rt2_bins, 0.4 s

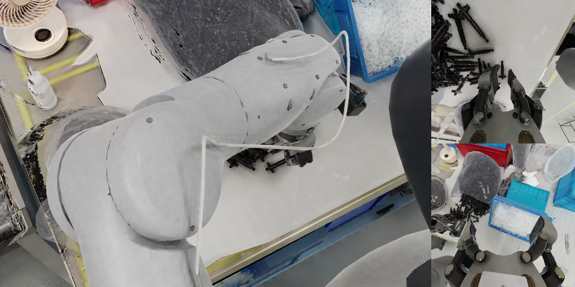R 450 -333 259, 75 24 -62, 31 -95 1, 121. L 357 -69 35, -1 -8 -100, -100 1 1, 16. Camera 91 210 843, 38 -20 -90, -47 -88 0

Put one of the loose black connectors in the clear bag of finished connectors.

0 128 128 128 128 128 128 0 128 128 127 128 128 128 220
